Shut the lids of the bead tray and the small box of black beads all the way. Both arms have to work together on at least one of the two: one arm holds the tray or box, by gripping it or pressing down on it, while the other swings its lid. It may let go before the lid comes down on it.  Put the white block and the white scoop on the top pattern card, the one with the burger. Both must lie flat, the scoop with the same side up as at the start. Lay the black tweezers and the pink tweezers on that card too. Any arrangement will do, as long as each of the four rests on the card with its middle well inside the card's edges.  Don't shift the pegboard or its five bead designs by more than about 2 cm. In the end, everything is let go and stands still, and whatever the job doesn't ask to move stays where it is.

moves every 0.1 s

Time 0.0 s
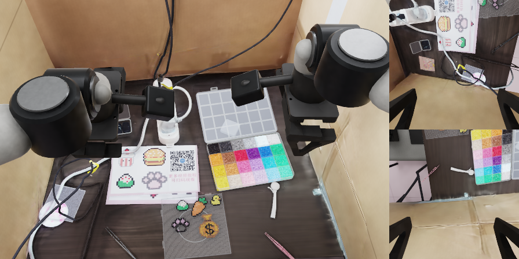C555 R538628337500600497502503600089e592570272 L464628338501596527501527404089e405571265

L502502500499501500500e501499501
L506507498498504501500e503498502
L512515496496509501500e506496504
L518522493495513501500e509493505
L519527491493515502500e512490507
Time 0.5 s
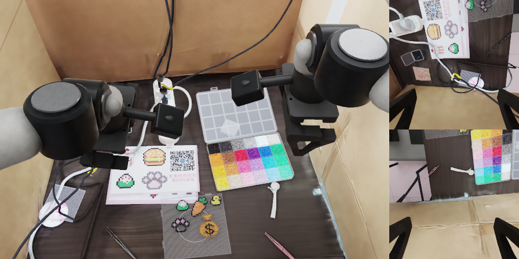C555 R538628337500600497502503600089e592570272 L468637336502598519488520403089e408569266

L518531487492517503500e515488507
L514533485492517503500e517485507
L507535483492517503500e518483505
L498533483493516504500e519482503
L490529484493513504500e519482502
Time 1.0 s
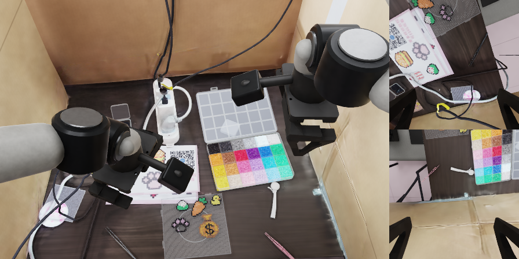C555 R538628337500600497502503600089e592570272 L470657326500600502460502408089e416562269

L483524486494511505500e519482500
L478518491496509505500e518483499
L478512493497507504500e515485498
L482506497498504503500e511489498
L490502499499502502500e507493499
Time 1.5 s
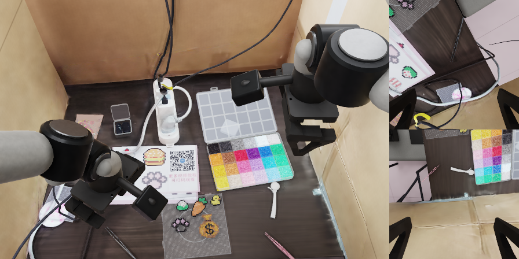C555 R538628337500600497502503600089e592570272 L459665320492600494450491414089e423556269

L498500500e504497500
hold
hold
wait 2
L500508499499502500493
L500517498498504500493
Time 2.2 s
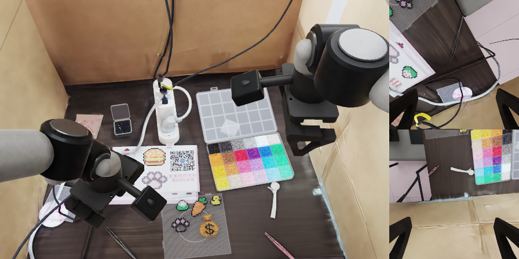C555 R538628337500600497502503600089e592570272 L459666321492600494449491415084e424556270

L499529496497505501480
L498537494496507502484
L499530494496506502492
L500530495496506502484
L500533496496507502483e499526518
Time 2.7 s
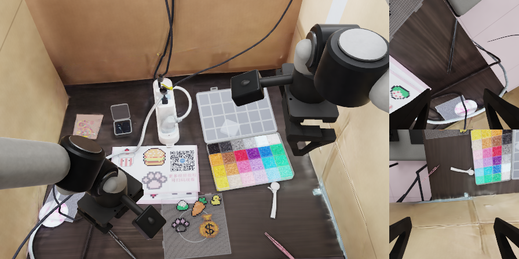C555 R538628337500600497502503600089e592570272 L458681319488599490441485421052e426564279

L500533495496506501491e498526516
L500530492495504501485
L499523497497504502485
L499521497498505502491
L500518495497504501500
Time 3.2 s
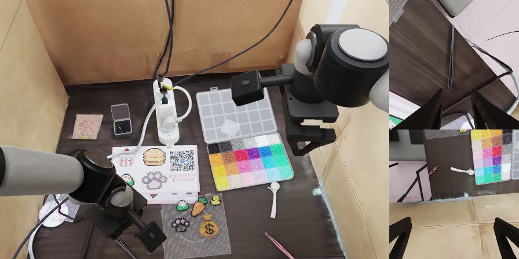C555 R538628337500600497502503600089e592570272 L458693317485598485436479426030e426573285

L499515497498503500500
L499508500e496510502
L500507500500502501493e495509501
L500507499499501501493
L498508497498501501495
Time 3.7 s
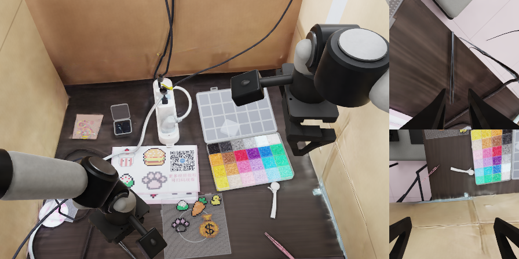C555 R538628337500600497502503600089e592570272 L459698316485598484433478429023e426577287

L498508498
L497508501499501501500
L500507499
L501504500
L501501501
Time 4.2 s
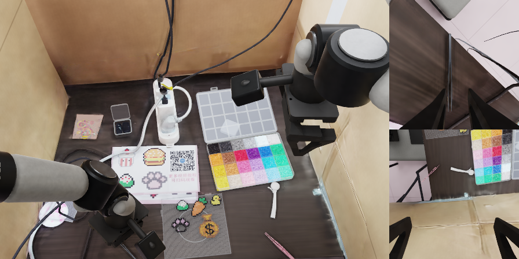C555 R538628337500600497502503600089e592570272 L458701316484597482433476429023e426580288

hold
hold
hold
hold
hold
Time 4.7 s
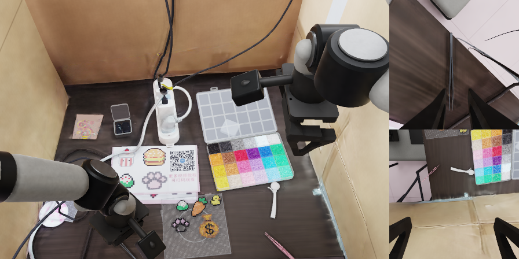C555 R538628337500600497502503600089e592570272 L458701316484597483433476430023e426580288

hold
L501501500500501501500
L502503499
L504504498
L503504498
L501505499
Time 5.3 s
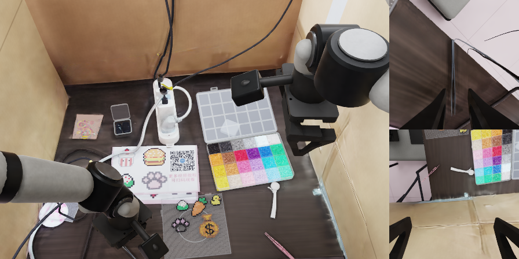C555 R538628337500600497502503600089e592570272 L459702315483597482432476431023e427581289

L500507500
L500506500
L500506500
L501507501
L500508501
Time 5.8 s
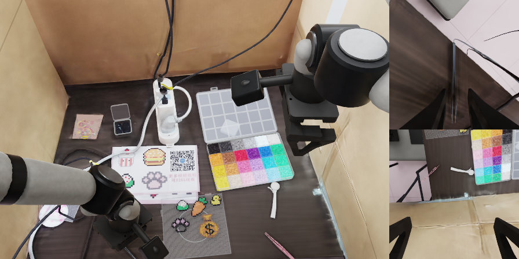C555 R538628337500600497502503600089e592570272 L459705315483597481432475431023e428583290

L501507501e496508500
L501507501e496508500
L500500500500500500500
L500500500
L500499500
hold
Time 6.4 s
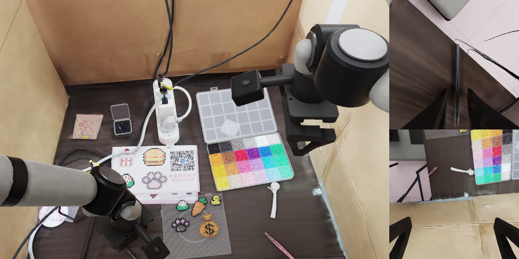C555 R538628337500600497502503600089e592570272 L459706315483597482432475431022e427585290

L500500500500500500478
L500501500500500500478
L500501500500500500490
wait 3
L500495500
L500490499
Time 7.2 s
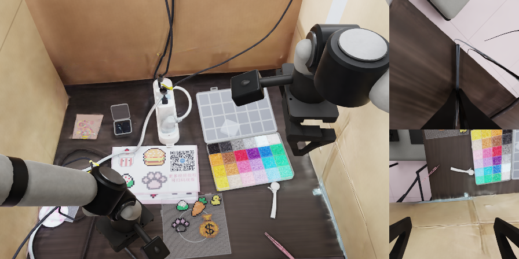C555 R538628337500600497502503600089e592570272 L460705315483597482432475431002e427584289

L500478499
L499468500
L497477501
L497491501
L499500497
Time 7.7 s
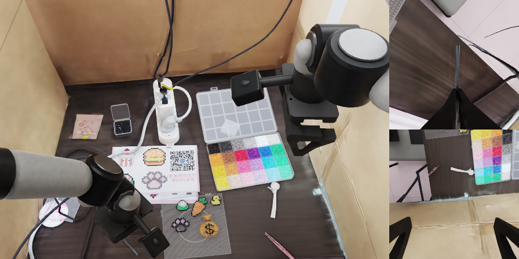C555 R538628337500600497502503600089e592570272 L460697317482597483432476431002e426578287

L499500496
L500500496
L500499497
L499500498
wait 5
L507499509500495500498
L515497518500491500498
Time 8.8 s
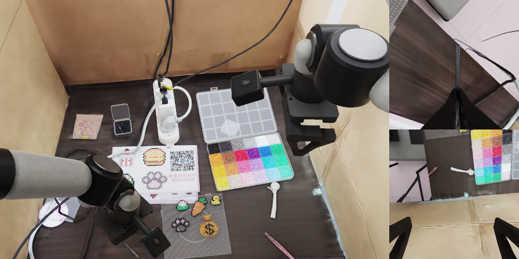C555 R538628337500600497502503600089e592570272 L461697317483597480435474428002e426579288

L521496530501487500498
L524497531501486500498
L521499527501488500498
L516501527500488500498
L512501532500485500498
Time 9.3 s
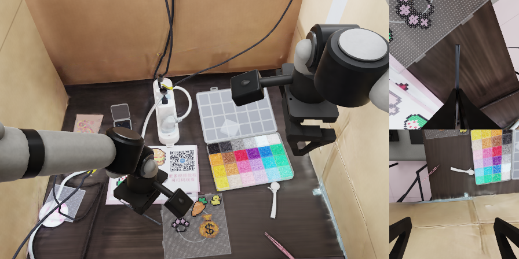C555 R538628337500600497502503600089e592570272 L469695332488597478454475415002e432584293

L508500528501488500498
L502503526500489500498
L496505530499486500498
L494504530500487500498
L492507527500488500498
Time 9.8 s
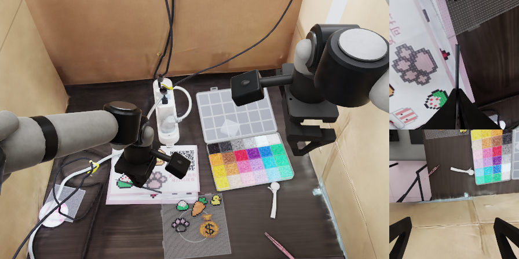C555 R538628337500600497502503600089e592570272 L467696347493597476474475407002e436591297

L493510529500487500498
L495511524500490500498
L498517511500495500498
L502522504
L505517500
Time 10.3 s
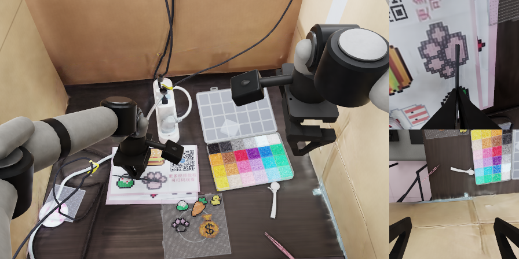C555 R538628337500600497502503600089e592570272 L464703353496597474486474405002e440598299

L504508501
L502502505
L502501506502501500518
L503501505502501500518
L503500504502500500515
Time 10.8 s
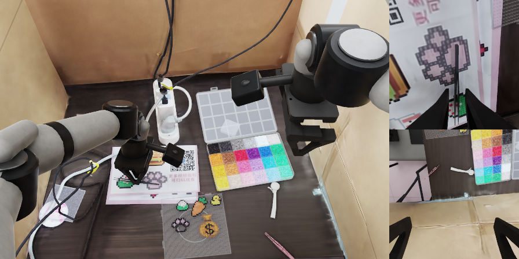C555 R538628337500600497502503600089e592570272 L464705353496597474485474405018e441600299

L502499504
L502495503
L502491503
L502480504
L498470504
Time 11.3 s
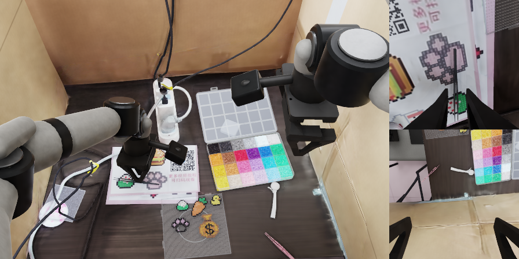C555 R538628337500600497502503600089e592570272 L466700353497597475484475405019e440598299

L497478504
L497490504
hold
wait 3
L509500491500502499500
L519498481501505498500
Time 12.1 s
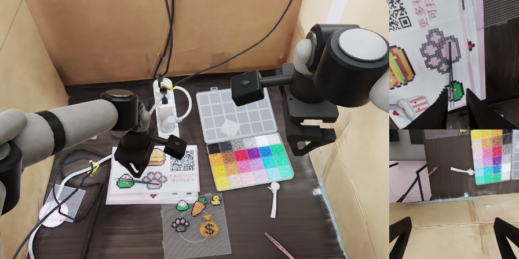C555 R538628337500600497502503600089e592570272 L467696352497597475483475405019e438593298

L527497476501507497500
L528494479502507496500
L526494480503507496500
L516496486503505498500
L517497486502504498500
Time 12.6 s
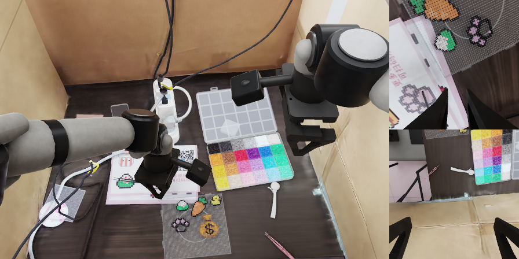C555 R538628337500600497502503600089e592570272 L480695340500597477471477407019e436590297

L521496484503505497500
L527496477502507496500
L521497484502505497500
L520497488502505497500
L526497486503506497500
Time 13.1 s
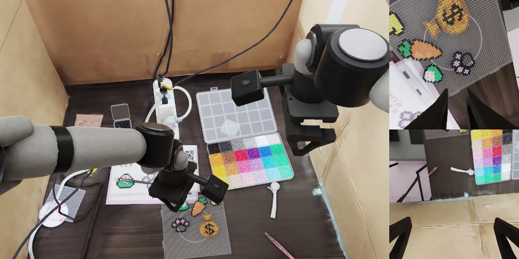C555 R538628337500600497502503600089e592570272 L489694331502598479462481409019e436589296

L532497480503508496500
L526497485502506497500
L526498489502506497500
L529499489502506496500
L536500485502508496500
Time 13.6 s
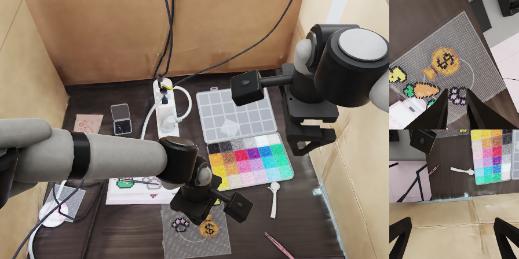C555 R538628337500600497502503600089e592570272 L502693324506598480452485413019e439589298

L528500488502506497500
L529501490502506497500
L532502492503507496500
L540502490503509495500
L530501493502506496500
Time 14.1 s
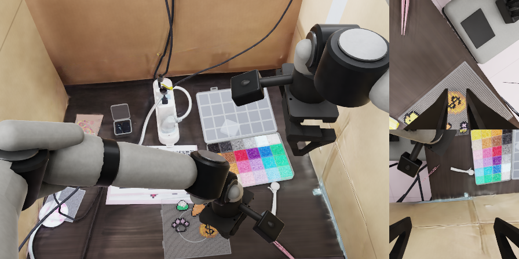C555 R538628337500600497502503600089e592570272 L517694317509598480442489419019e446593300

L529501496502506497500
L534502498503507496500
L542502495503508495500
L533500493502506496500
L532500495502506496500
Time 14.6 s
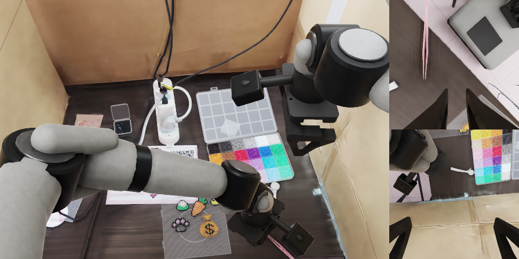C555 R538628337500600497502503600089e592570272 L531696314511598482434493425019e455597302

L532501499502506496500
L533502497502506496500
L531500493501506496500
L521500496501504497500
L514503499501503498505
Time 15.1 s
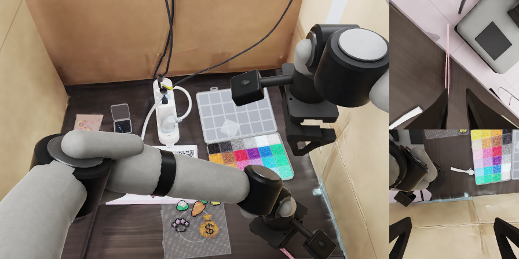C555 R538628337500600497502503600089e592570272 L542697313514597483429498429020e462601303

L512506499501502499505
L511507498
L510505497501502499500
L507506498
L507506499501502499500
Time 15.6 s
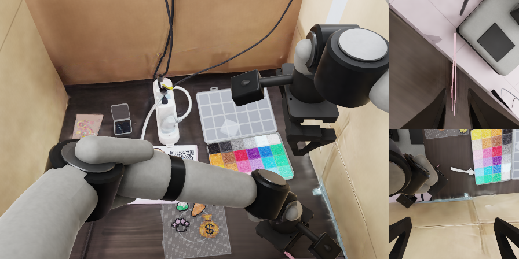C555 R538628337500600497502503600089e592570272 L545700313515597483428498430023e465604302

L508505499501502499500
L508504499
L506502499
L504501500
L503500501
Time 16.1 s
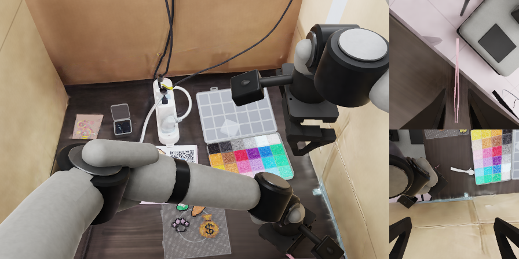C555 R538628337500600497502503600089e592570272 L546701312515597483428499431023e466605302

L503500501
L503499500
L503499500
L502499500
L502500500
hold
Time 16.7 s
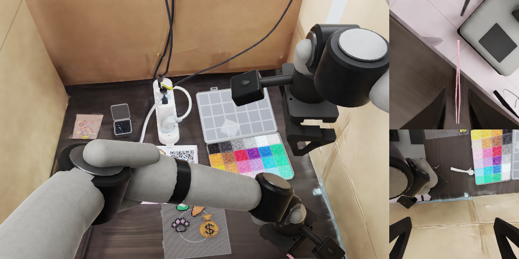C555 R538628337500600497502503600089e592570272 L547701312515597483427499431023e466605302

hold
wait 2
L500503499500501499500
L500506498
L499510498
L499513499
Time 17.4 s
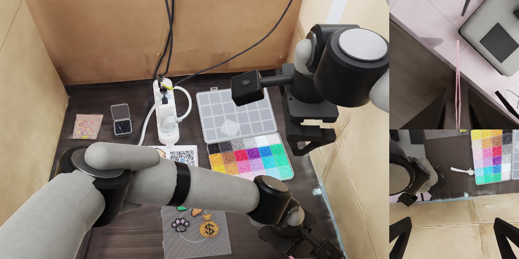C555 R538628337500600497502503600089e592570272 L547704312515597483427500432023e466607302

L501510498
L501507498
L501503500
hold
L500501500500500500477
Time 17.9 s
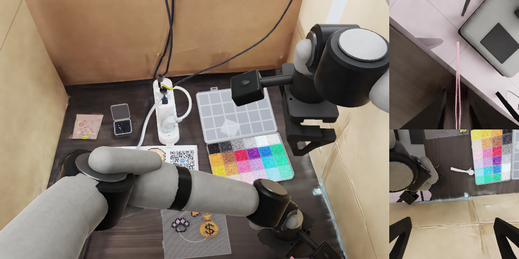C555 R538628337500600497502503600089e592570272 L547706312516597483426500432017e467608302

L500500500500500500477
L499500499500500501489
hold
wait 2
L500495499
L500491499
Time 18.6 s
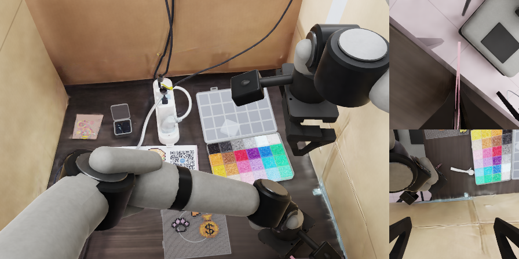C555 R538628337500600497502503600089e592570272 L547706312516597484426501433004e467608302

L499480500
L499470502
L499478505
L498491506
L498500501
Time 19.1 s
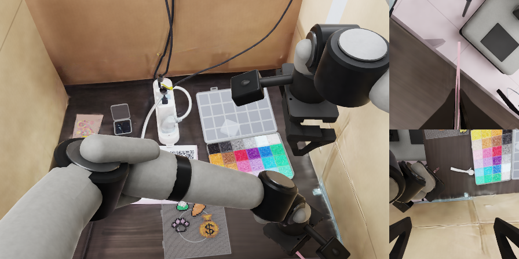C555 R538628337500600497502503600089e592570272 L548698312516597484425501434004e466603302

L497500501
L497500501
L498500501
hold
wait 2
L489499507500497500497
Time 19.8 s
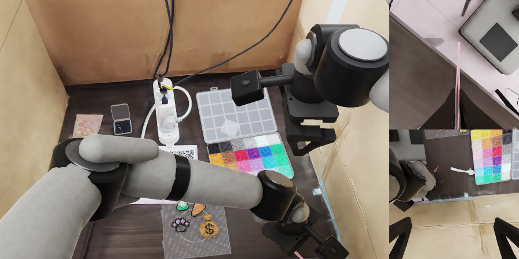C555 R538628337500600497502503600089e592570272 L547698312515597483426500433004e465602302

L479499513500495500497
L470499521500492500497
L469497525501492499497
L469496523501492499497
L482497514501496499497
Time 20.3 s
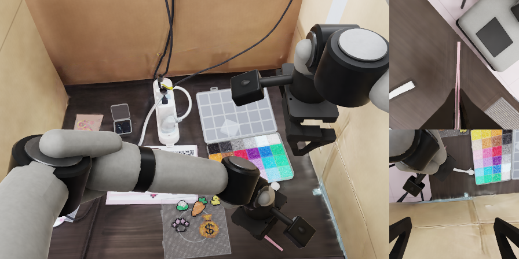C555 R538628337500600497502503600089e592570272 L532698320515598484435498424004e455600302

L483497514501496499497
L479496517501495498497
L471496523501492498497
L479498517501494499497
L481498516501495499497
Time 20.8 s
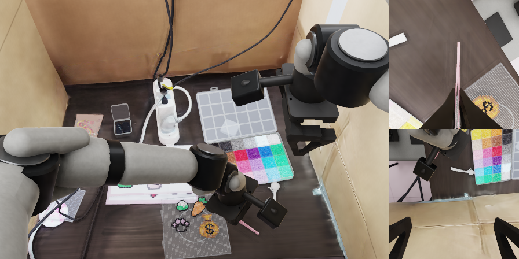C555 R538628337500600497502503600089e592570272 L521698327517597486443498418004e446598301

L479497517501495499497
L471497523502493499497
L479498517502495499497
L480498516501495499497
L477498518501494499497
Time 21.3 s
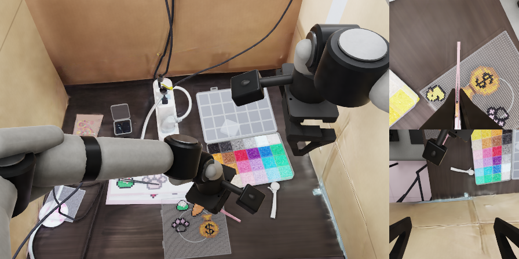C555 R538628337500600497502503600089e592570272 L510697333519597487450499414004e441596299

L471497523501492499497
L477499518501494500497
L480499516501495500497
L478499517501495499497
L471499521501493499497
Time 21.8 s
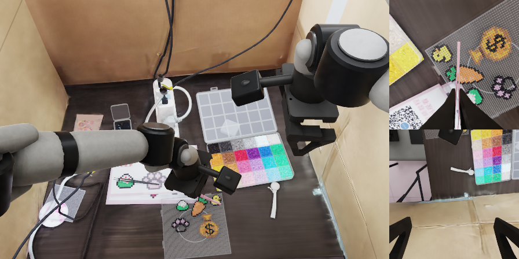C555 R538628337500600497502503600089e592570272 L498696342521597491459500409004e436595297

L476501516501494500497
L478502513500495500497
L478501515500495499497
L472500519500493499497
L477501514500494500497
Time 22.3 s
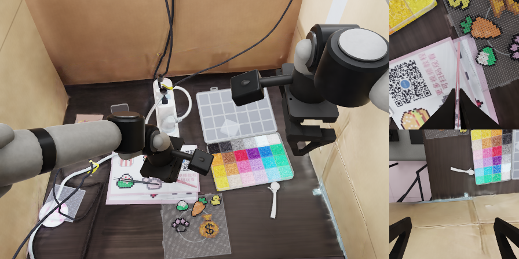C555 R538628337500600497502503600089e592570272 L484697351521598494470500405004e432595295

L478502512500495500497
L476502515500495499497
L472501520500493499497
L477502514500495500497
L479505511500496500497
